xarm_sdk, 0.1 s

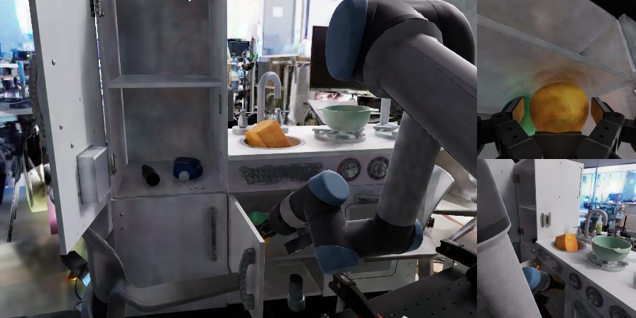R 754 37 33, 73 15 -67, -20 98 0, 77. Camera -50 518 494, 85 -45 -26, -47 -88 0
arm.set_servo_cartesian([753.8, 36.7, 32.7, 179.8, 48.3, -168.7])
arm.set_gripper_position(770)

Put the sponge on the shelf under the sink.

arm.set_servo_cartesian([747.8, 35.4, 33.6, 181.9, 47.0, -168.3])
arm.set_gripper_position(772)
